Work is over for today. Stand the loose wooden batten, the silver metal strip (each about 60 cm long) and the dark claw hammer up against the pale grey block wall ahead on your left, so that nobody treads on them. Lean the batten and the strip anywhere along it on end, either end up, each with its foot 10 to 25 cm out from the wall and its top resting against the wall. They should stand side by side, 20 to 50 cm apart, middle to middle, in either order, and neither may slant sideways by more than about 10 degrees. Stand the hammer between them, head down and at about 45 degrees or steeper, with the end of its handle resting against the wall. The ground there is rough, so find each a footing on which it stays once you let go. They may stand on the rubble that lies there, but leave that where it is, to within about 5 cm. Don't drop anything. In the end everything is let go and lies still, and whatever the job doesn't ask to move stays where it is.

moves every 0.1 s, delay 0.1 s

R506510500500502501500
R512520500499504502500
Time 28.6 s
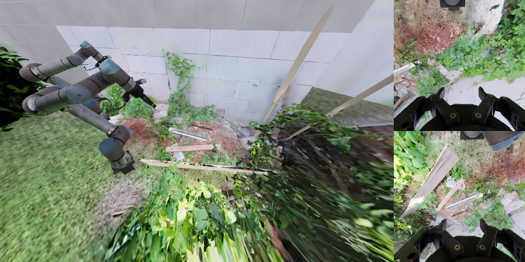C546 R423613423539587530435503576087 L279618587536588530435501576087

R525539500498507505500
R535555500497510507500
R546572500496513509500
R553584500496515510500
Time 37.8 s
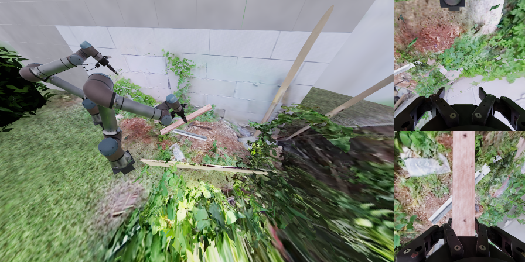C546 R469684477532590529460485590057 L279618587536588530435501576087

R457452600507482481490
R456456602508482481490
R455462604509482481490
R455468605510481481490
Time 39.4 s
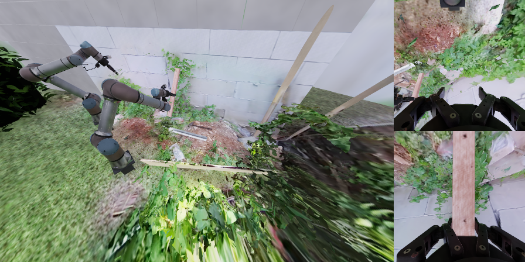C546 R426671578538543582410496544057 L279618587536588530435501576087

R459540596515483491490
R465545589513485492490
R476550572508490495490
R487553558504493497490
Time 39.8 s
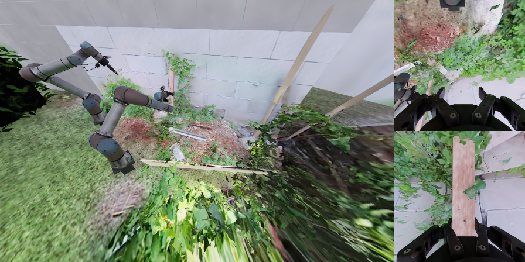C546 R417680601529530591405499531057 L279618587536588530435501576087

R495550543501496498490
R500546532
R501538523498499500490
R502530516
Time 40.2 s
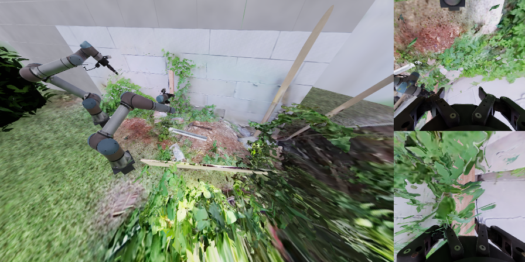C546 R416692611526528592404500527057 L279618587536588530435501576087

R502521510
R501513506
R501508503
R500505502
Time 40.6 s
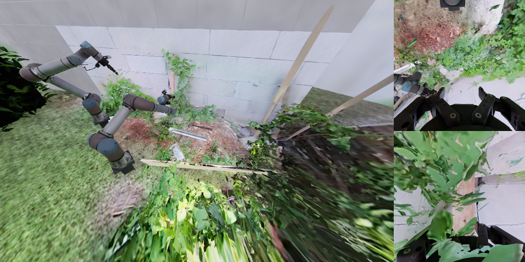C546 R416696614526530592404500527057 L279618587536588530435501576087

R500504501
R500503501
R500503501
R500502500
R500503501
R500504501
R501505501
R501506502
R501506502
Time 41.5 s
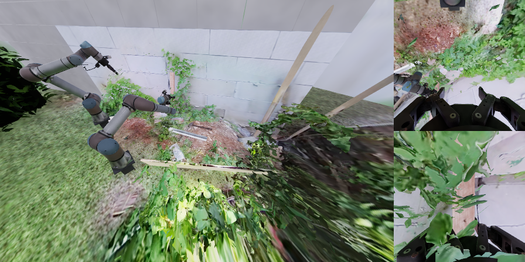C546 R416697614526530592404500527057 L279618587536588530435501576087

R501506502
R501506502499500500490
R500506502
R500506502
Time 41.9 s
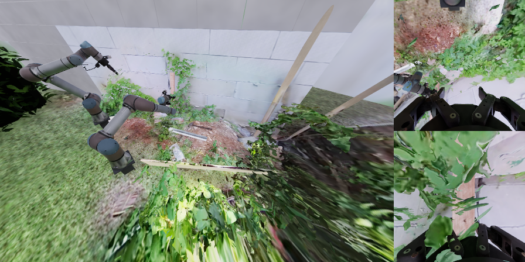C546 R417697614526530592404500527057 L279618587536588530435501576087

R500506501
R500506501
R500506501
R500506501
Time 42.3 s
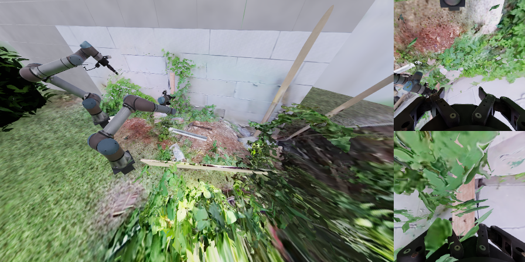C546 R417698615526530592404500527057 L279618587536588530435501576087

R500506501
R500506501
R500506500
R500506500
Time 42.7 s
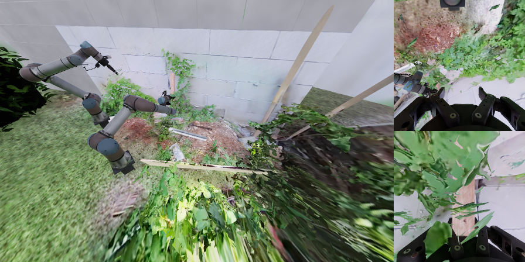C546 R417699615526531592404500527057 L279618587536588530435501576087

R500506500
R501507500
R501507500
R501508500
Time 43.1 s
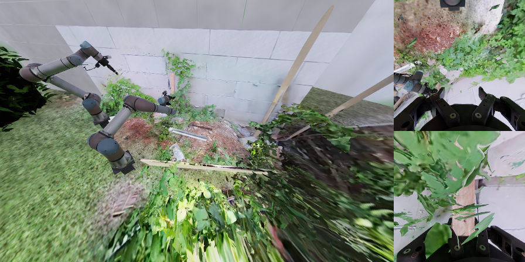C546 R417699615526530592404500527057 L279618587536588530435501576087

R500500500
hold
R499500499
R499499499
hold
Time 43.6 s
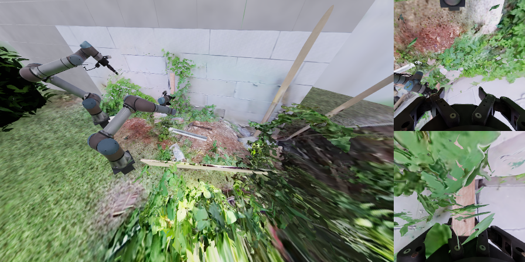C546 R417699615526530592404500527057 L279618587536588530435501576087

hold
hold
hold
hold
R500499499501500500530
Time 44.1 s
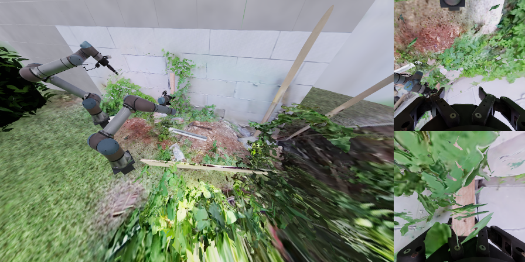C546 R416699615526531592404500527057 L279618587536588530435501576087

R500499499501500500530
R500499499501500500530
R500499499501500500530
R498497490500500500524
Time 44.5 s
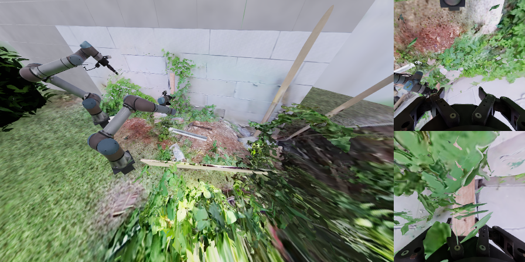C546 R416699615526530592404500527078 L279618587536588530435501576087

R495495480500500500509
R494490460499502500500
R493486443497503501500
R510490426490512504500
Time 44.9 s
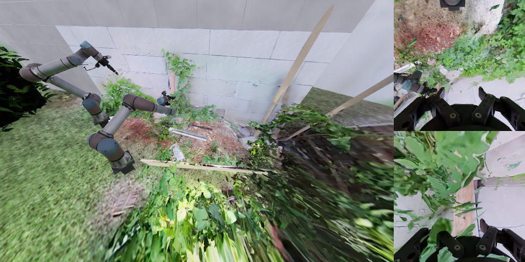C546 R415697609526530592404500528087 L279618587536588530435501576087

R528495415483521506500
R548503411477530510500
R563510411472537513500
R572515411470541516500
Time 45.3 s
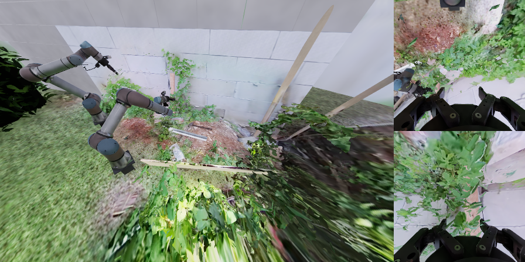C546 R422696589540545580411499545087 L279618587536588530435501576087

R577517412469543519500
R579518412470543522500
R580518412471544524500
R580516413473544527500
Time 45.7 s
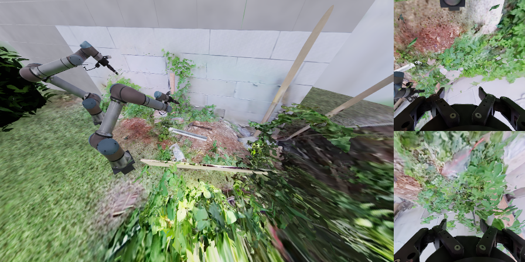C546 R441700569553569548432501573087 L279618587536588530435501576087

R579515414475544528500
R579515414479544531500
R578514414481544532500
R577514414485544534500
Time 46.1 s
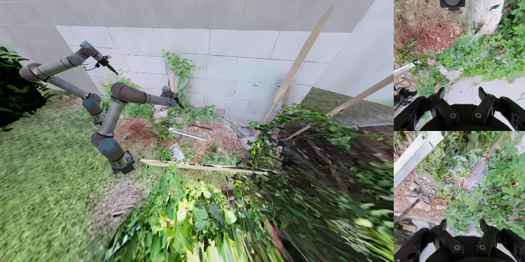C546 R460704549545588514462504593087 L279618587536588530435501576087

R576517415487544536500
R576518415491544537500
R576517416494544538500
R571516421497542536500
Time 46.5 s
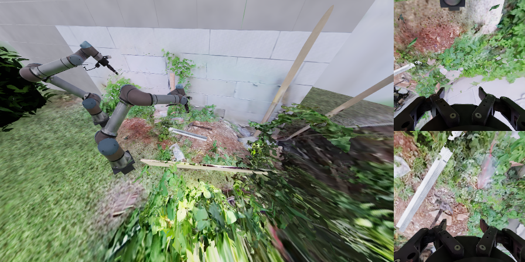C546 R479707529518598493496508600087 L279618587536588530435501576087

R566515427499539534500
R556513438501534529500
R548511447501529525500
R536509459502522519500
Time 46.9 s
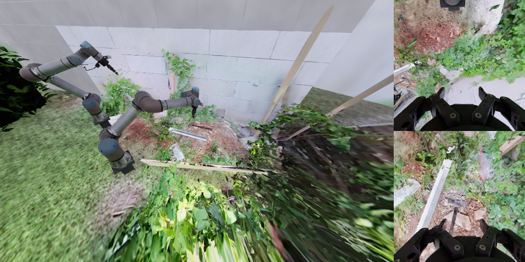C546 R495710512489599492525511596087 L279618587536588530435501576087

R527508469501517514500
R517506480501511509500
R510505488500507506500
R505504493500504504500
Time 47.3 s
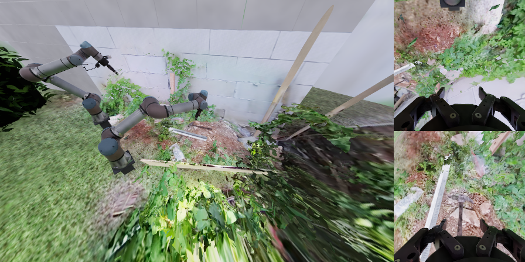C546 R501711505478597495536513592087 L279618587536588530435501576087

R503504496
R501504498
R501504499
R500504499
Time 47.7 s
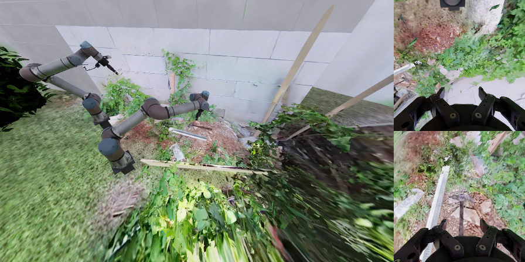C546 R501711504476597496537513592087 L279618587536588530435501576087

R500504499
R500503499
R500503499
R500503499
R500503499
R500504499
R500504499
R500503500
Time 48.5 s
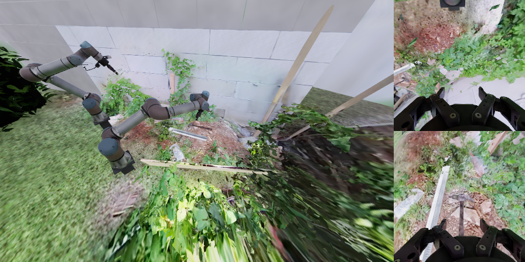C546 R502712504476597496538514592087 L279618587536588530435501576087

hold
hold
hold
hold
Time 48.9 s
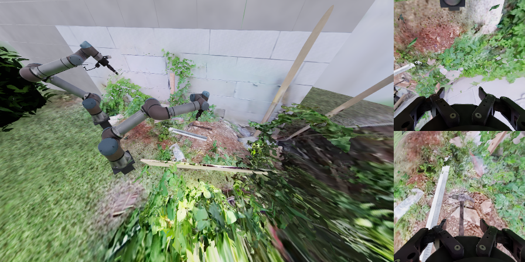C546 R502712504476597495538514592087 L279618587536588530435501576087

R497510500
R494519499499501499500
R489537499497502499500
R485549498496503499500
R484553498496502499500
R484555497497502499500
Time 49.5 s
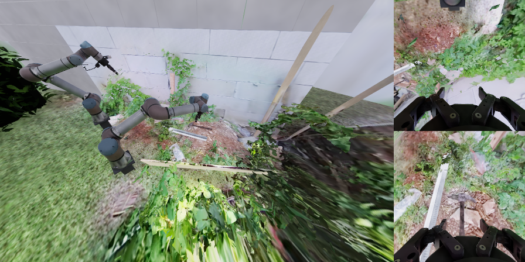C546 R499722504476597494539516591087 L279618587536588530435501576087

R487548497
R489540498
R492529498
R494521499
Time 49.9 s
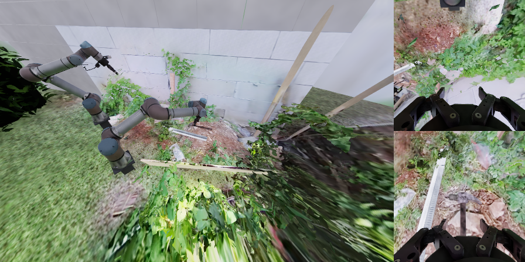C546 R496733503476597492540517590087 L279618587536588530435501576087

R496514499
R497509499
R498505499
R499503500
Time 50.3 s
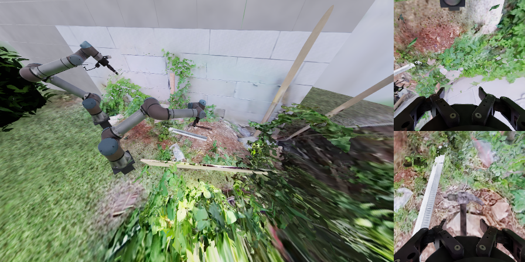C546 R495736503476597493540517590087 L279618587536588530435501576087

hold
hold
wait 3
R498503500500500500460
R497507499500500500460
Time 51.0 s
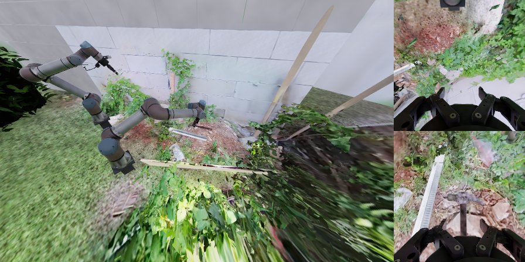C546 R495737503476597492540517590087 L279618587536588530435501576087

R497507499500500500460
R497506499
R498504499500500500460
R499502500500500500460
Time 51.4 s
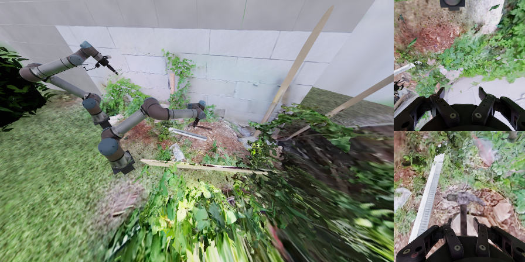C546 R494738503476597492540517590047 L279618587536588530435501576087

R500501500500500500460
R500500500500500500460
R500500500500500500465
R500500499500500500476
